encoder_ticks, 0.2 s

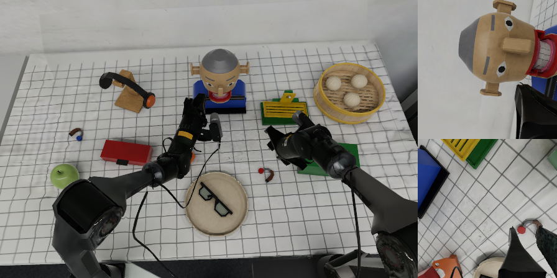R joints 20 88 -56 1 42 68, 320 -184 112, 30 13 -95, -70 -64 -31, 28. L joints -39 110 -58 -28 -47 101, 459 27 192, 95 -32 -8, -12 -11 -99, 0. Camera 4 3 857, 44 1 -90, -3 -100 -3
2277,3054,1410,2059,2531,2821,28,1608,3296,1390,1731,1515,3194,0

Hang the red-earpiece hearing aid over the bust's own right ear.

2312,3112,1380,2043,2638,2824,28,1608,3295,1390,1727,1517,3197,0
